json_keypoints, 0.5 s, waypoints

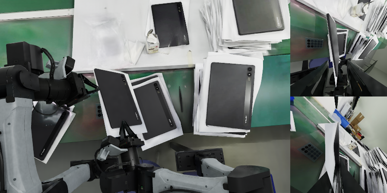R 170 75 167, 95 17 -26, 30 -73 62, 7. L 280 163 252, 12 -54 -83, 24 -80 56, 46. Camera 145 1 766, 20 -2 -98, -8 -100 0
{"right": {"points": [55.8, 55.2, 198.3, 166.0, 84.9, 158.7, 173.9, 65.6, 175.2]}, "left": {"points": [265.9, 228.3, 351.5, 287.9, 136.9, 270.0, 272.3, 189.1, 233.6]}}

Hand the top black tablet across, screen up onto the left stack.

{"right": {"points": [55.7, 64.2, 211.4, 169.6, 89.6, 181.6, 174.3, 73.9, 193.1]}, "left": {"points": [266.0, 228.5, 351.8, 287.9, 137.4, 270.0, 272.6, 189.1, 234.0]}}
